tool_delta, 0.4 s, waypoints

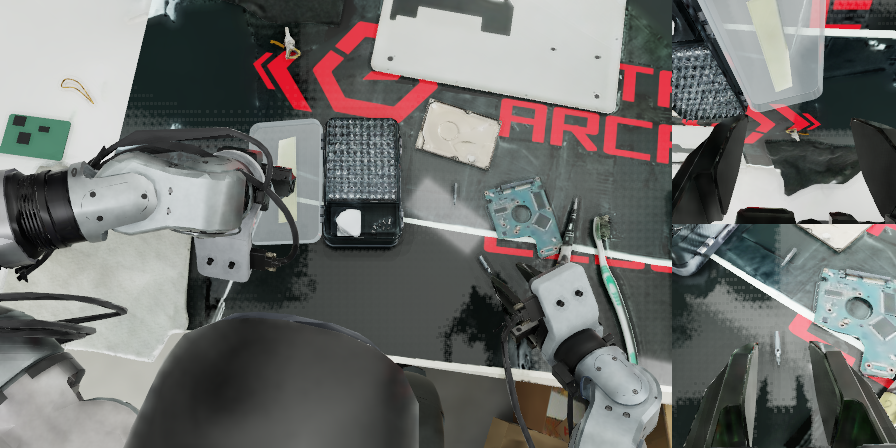R 197 643 83, -38 58 72, 89 2 45, 27. L -86 574 184, 6 91 40, -99 -1 17, 61. Camera 692, 0 98 22, 100 0 0

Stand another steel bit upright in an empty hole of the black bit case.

R494495512501501497499 L517589478483524446521
